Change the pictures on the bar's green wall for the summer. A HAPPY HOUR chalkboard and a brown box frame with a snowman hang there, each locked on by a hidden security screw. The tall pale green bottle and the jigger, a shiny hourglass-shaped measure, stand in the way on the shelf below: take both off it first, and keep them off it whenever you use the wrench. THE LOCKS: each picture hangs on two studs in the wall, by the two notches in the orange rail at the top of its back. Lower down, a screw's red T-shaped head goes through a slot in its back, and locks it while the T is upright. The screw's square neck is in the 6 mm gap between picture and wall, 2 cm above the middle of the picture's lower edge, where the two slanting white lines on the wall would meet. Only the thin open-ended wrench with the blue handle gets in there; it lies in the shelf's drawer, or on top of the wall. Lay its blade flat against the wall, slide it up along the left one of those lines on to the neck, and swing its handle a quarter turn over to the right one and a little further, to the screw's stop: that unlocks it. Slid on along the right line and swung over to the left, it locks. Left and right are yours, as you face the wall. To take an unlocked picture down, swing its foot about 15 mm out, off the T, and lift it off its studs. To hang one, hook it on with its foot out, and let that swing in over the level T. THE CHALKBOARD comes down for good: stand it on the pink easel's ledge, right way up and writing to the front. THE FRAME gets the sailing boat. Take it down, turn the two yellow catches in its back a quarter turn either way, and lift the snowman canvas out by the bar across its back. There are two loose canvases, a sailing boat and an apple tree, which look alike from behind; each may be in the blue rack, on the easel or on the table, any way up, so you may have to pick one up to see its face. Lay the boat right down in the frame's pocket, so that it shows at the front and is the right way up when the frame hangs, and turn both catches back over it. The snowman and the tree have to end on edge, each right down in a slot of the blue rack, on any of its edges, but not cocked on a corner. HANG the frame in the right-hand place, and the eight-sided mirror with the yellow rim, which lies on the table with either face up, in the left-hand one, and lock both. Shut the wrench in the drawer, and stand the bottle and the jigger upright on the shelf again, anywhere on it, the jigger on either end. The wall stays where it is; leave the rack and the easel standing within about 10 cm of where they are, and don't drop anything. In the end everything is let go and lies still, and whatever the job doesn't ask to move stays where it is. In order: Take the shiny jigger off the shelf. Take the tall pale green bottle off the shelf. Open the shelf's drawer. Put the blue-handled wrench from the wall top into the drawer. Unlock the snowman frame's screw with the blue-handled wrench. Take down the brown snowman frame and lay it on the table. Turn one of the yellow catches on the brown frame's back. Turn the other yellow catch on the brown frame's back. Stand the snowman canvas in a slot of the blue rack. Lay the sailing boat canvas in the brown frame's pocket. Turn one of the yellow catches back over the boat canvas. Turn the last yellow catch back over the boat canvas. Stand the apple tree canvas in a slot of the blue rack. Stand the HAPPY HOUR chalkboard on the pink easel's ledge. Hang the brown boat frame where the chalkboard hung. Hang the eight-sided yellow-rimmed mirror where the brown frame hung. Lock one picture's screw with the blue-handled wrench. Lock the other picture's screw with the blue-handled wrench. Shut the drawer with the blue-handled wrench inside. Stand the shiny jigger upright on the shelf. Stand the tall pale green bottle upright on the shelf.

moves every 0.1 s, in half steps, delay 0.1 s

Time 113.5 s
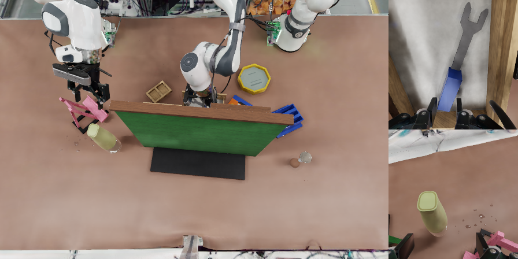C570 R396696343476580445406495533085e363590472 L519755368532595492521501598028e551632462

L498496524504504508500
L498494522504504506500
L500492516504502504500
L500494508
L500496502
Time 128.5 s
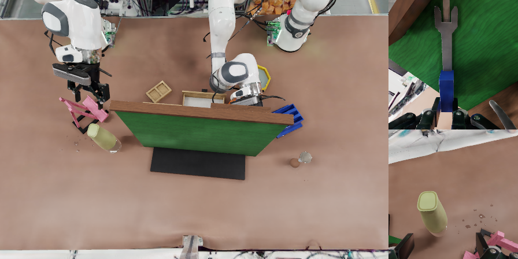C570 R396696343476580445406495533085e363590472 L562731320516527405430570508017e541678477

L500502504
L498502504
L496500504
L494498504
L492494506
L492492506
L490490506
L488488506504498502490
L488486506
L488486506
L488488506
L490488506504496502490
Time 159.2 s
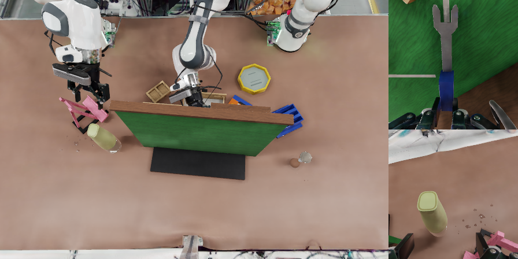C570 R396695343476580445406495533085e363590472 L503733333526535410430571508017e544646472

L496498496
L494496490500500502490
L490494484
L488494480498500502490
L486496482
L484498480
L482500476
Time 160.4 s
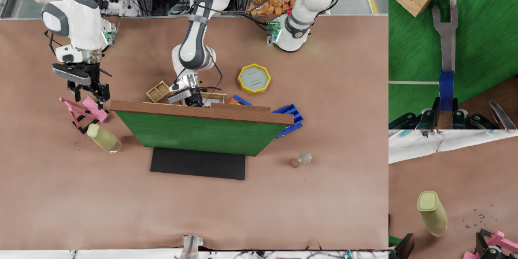C570 R396695343476580445406495533085e363590472 L502730330526534410429570506017e544645470

L484506476
L484508478
L486508480
L486510482
L486510484
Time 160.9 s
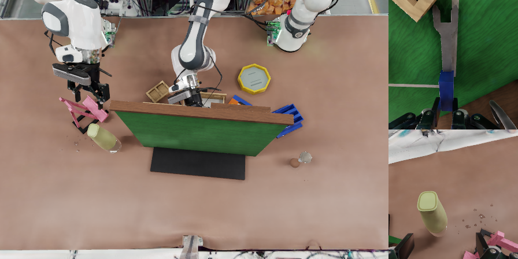C570 R396695343476580445406495533085e363590472 L502730329526534410429570506017e544646469

L486510484
L488512486
L492510490
L496506494
L500502500
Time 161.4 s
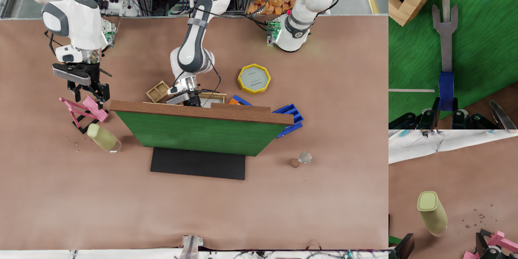C570 R396695343476580445406495533085e363590472 L500731327525534409429570507017e544647467

hold
L504498504
L504498504
L504498504
L504500504
L504500504
L502500504
L502500504
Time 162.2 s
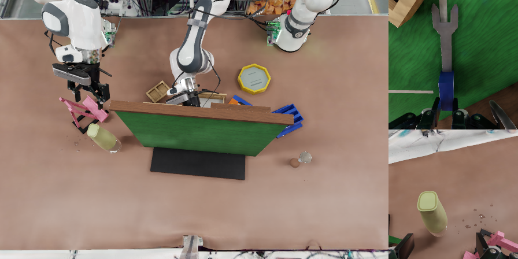C570 R396695343476580445406495533085e363590472 L500731327525534409430571507017e544647467

L502498504
L502498504
L502498504
L502498504
L500498504
L500498504
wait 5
L502498502
L500494502
L498492502
L496490502
L494488504502498500490
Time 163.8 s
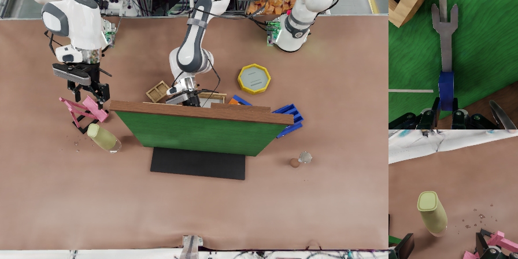C570 R396695343476580445406495533085e363590472 L499731327526534410430571507017e544647467

L492488502
L490488502
L486490502
L486490502502498502490
L484492502
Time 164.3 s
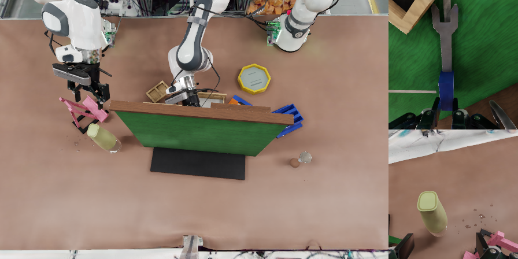C570 R396695343476580445406495533085e363590472 L499729328527535410430571506017e544646467

L482492500
L480492500
L480492500
L480492500
L478492498
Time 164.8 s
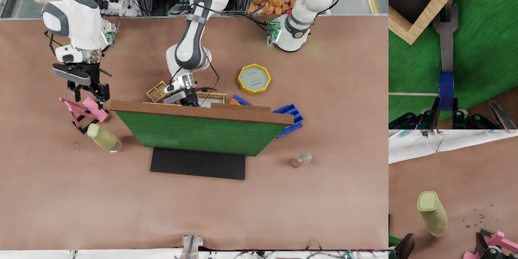C570 R396695343476580445406495533085e363590472 L498727328527534410430571506017e544646467

L478490498
L478490496500502502490
L478490496
L478492496
L478490496
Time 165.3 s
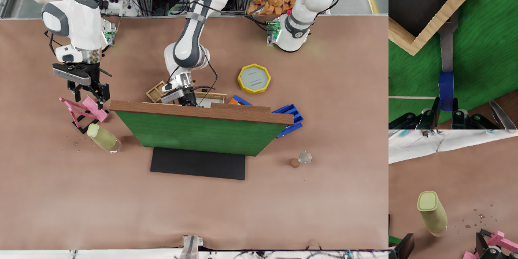C570 R396695343476580445406495533085e363590472 L496726328527534410430571506017e544645467

L482492494
L484494494
L488498494
L488500494
L488500494
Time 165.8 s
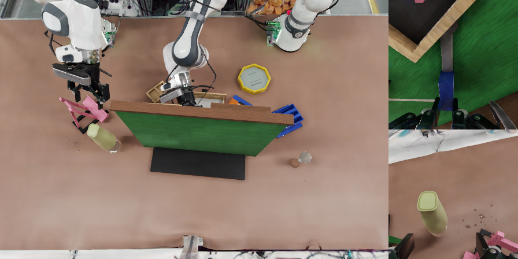C570 R396695343476580445406495533085e363590472 L495724328527534410430571506017e544645467

L488500494
L490500494
L492502494
L498504494
L500502496
hold
